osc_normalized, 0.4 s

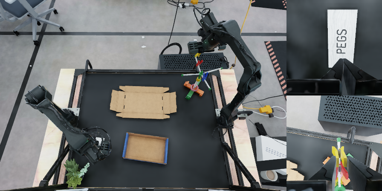R 317 -290 285, 33 8 -94, 18 -98 -2, 13. L -165 286 85, 2 2 -100, -11 -99 -2, 0. Camera -294 19 1025, 42 0 -91, 1 -100 0

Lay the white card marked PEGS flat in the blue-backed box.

[0.000, 0.000, 0.000, 0.000, 0.000, 0.000, 0.72, 0.007, 0.011, -0.067, -0.007, 0.003, -0.001, 0.58]
